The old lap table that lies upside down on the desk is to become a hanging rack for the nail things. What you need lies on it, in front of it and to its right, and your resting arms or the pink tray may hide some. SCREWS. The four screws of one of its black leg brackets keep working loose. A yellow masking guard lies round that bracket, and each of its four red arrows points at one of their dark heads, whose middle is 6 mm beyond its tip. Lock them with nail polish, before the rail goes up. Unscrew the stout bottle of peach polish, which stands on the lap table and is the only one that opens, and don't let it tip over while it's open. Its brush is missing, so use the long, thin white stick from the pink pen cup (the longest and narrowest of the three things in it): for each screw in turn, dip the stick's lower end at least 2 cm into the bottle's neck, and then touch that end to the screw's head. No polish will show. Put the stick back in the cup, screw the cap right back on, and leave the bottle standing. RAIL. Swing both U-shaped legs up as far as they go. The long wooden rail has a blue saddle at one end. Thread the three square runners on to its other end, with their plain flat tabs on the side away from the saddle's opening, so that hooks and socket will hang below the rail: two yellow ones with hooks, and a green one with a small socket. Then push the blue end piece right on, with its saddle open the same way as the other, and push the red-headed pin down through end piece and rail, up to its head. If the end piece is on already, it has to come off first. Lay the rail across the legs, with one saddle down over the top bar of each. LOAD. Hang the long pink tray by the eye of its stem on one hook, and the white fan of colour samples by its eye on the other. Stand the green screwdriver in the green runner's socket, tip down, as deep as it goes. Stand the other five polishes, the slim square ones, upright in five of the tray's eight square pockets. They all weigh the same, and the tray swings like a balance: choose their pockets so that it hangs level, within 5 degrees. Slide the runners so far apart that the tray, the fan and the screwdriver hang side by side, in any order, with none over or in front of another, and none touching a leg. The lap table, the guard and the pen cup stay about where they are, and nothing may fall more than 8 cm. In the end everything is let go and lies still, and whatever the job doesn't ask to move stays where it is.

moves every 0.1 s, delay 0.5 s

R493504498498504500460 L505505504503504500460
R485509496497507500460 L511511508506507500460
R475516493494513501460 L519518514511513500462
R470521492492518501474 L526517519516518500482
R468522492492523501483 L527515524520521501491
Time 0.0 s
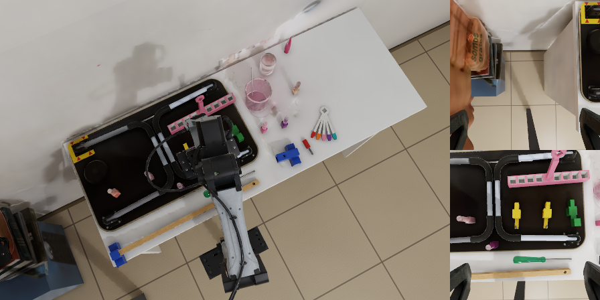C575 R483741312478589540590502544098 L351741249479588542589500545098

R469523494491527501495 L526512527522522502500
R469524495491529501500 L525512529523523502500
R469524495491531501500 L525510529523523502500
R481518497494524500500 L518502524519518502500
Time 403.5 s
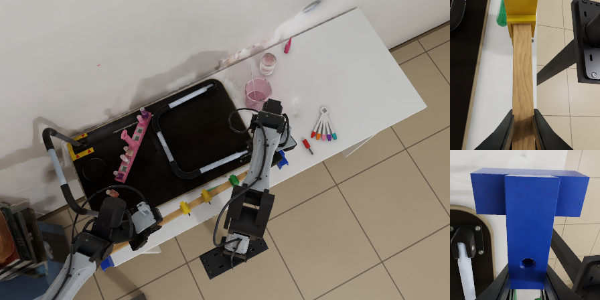C575 R527789313506598482552482416025 L448788266564574520548482414016

R494492491501502497500
R495492492501502497500
R495492491501502497500
R493493491501502497500
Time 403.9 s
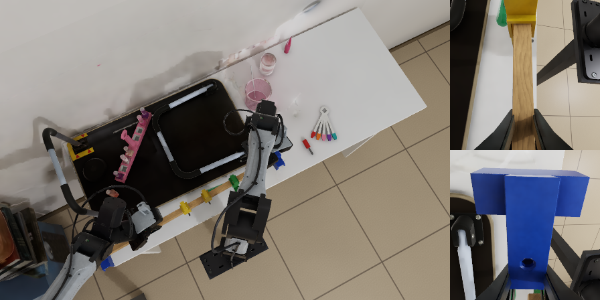C575 R523788312507598482552481417025 L448788266564574520548482414016

R493493491501502497500
R495492493501502498500
R498493494501502498500
R500493495
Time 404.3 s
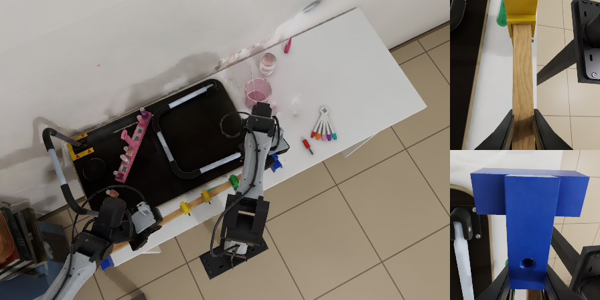C575 R521788310508598482552481417025 L448788266564574520548482414016

R500493495
R500493495
R500493495
R500494495
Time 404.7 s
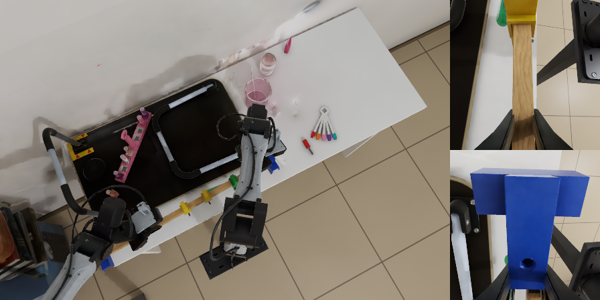C575 R520788309508598482552481417025 L448788266564574520548482414016

R500496496
R500499498
hold
hold
hold
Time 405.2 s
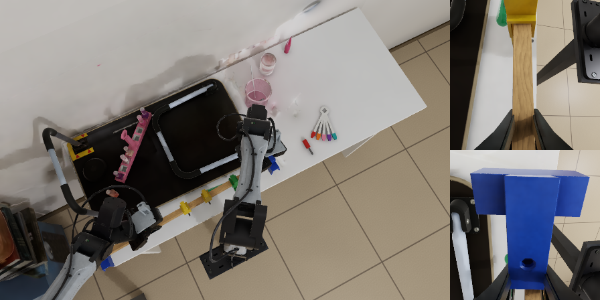C575 R519786308508598483550482416025 L448788266564574520548482414016

hold
hold
hold
R500502501500499500500
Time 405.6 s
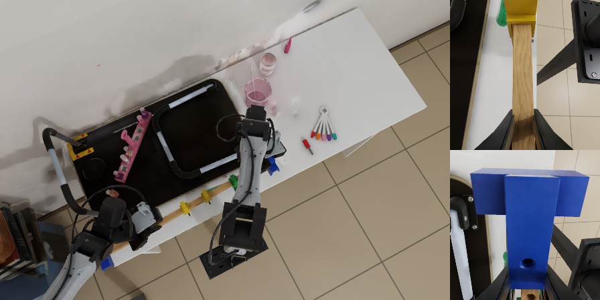C575 R519786308509598483550481416025 L448788266564574520548482414016

R499503501500497501500
R499504501500496501500
R498505502501495502500
R498504503501496501500
R498502504502497501500
R497500505503498501500
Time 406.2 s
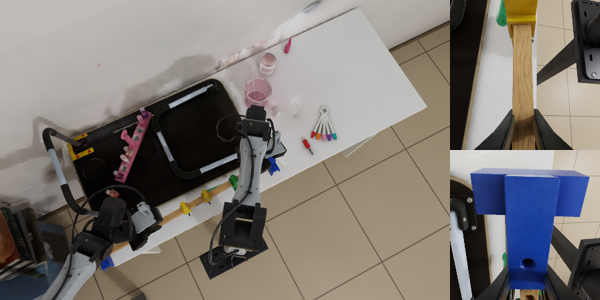C575 R519786308509598482550480416025 L448788266564574520548482414016

R496500504503498501500
R495500503502498501500
R495499502503498501500
R495499502503499501500
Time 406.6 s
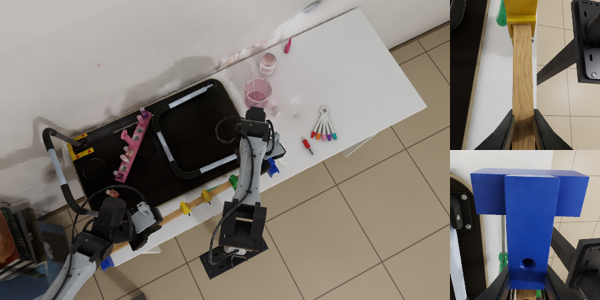C575 R519787307509598481552479417025 L448788266564574520548482414016

R495499501
R495499501
R496499502
R497499503
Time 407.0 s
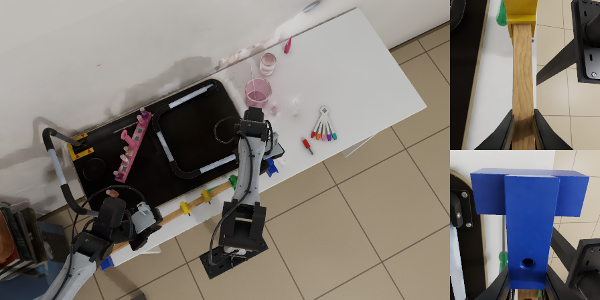C575 R518788307510598481553479418025 L448788266564574520548482414016

R497499503
R497499503
R497499503
R498500503
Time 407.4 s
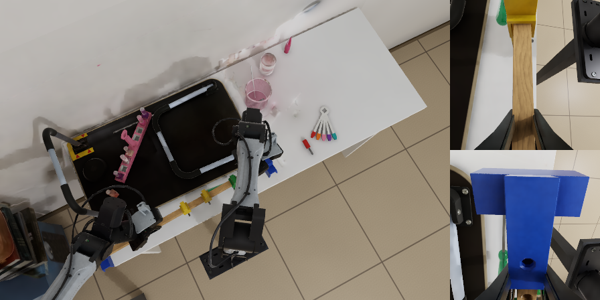C575 R518788306510598482554479418025 L448788266564575520548482414016

R498500503
R499500503
R499500502
hold
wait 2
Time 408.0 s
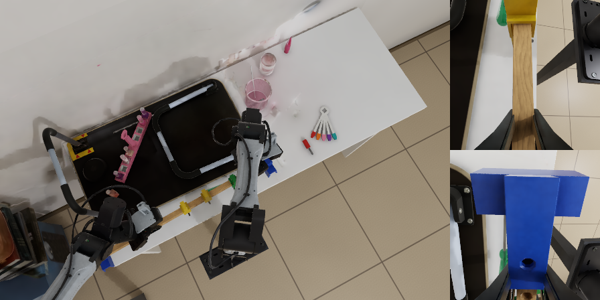C575 R517787306509598483553481418025 L448788266564574520549482415016

R496500500
R493500499
R488500496499500502500
R485501493499501503500
R485501491
R486500489499500501500
R489500491
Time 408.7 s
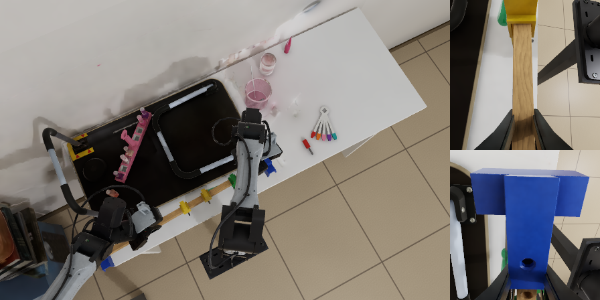C575 R516787307509598484553481418025 L448788267563575521549482415016

R491500492
R492500493
R494500494
R493500494
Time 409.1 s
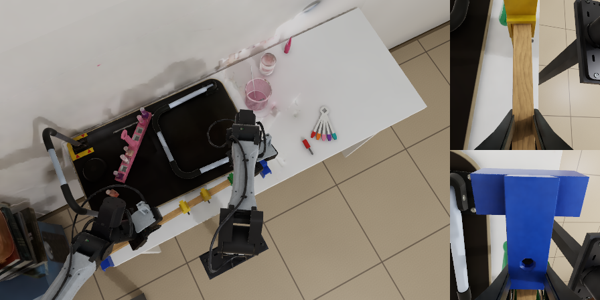C575 R512788305508598484554482418025 L447788267563575521550483415016

R493500493
R494501493
R496501494
R498501496
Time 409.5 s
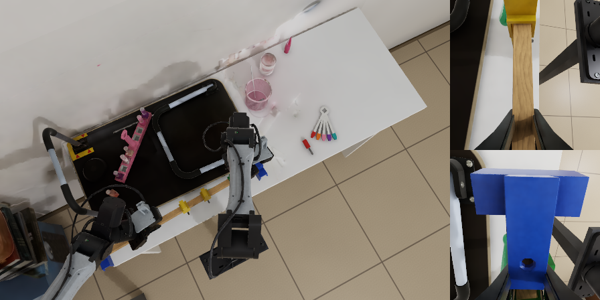C575 R510787304508598484554482418025 L447788267563575521549483415016

R498501497
R499500497
R499500497
R499500497
